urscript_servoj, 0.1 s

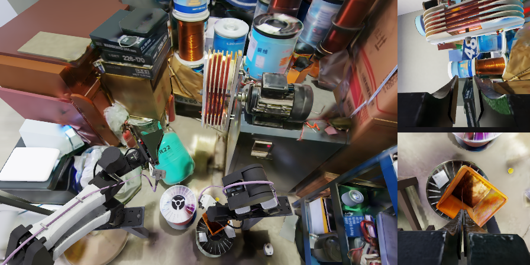R joints 97 114 9 41 12 34, -8 -104 373, 16 46 -88, 87 -48 -9, 1. L joints -35 39 17 25 26 101, 225 99 766, 48 -87 5, 21 6 -98, 24. Camera -195 -12 1396, 55 -4 -83, -7 -100 0
servoj([1.6860, 1.9982, 0.1626, 0.7230, 0.2065, 0.5898]) # right
rq_move(252) # right
servoj([-0.6155, 0.6833, 0.2987, 0.4339, 0.4484, 1.7630]) # left
rq_move(184) # left

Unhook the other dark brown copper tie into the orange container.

servoj([1.6847, 2.0853, 0.1439, 0.8065, 0.2104, 0.5964]) # right
rq_move(255) # right
rq_move(185) # left
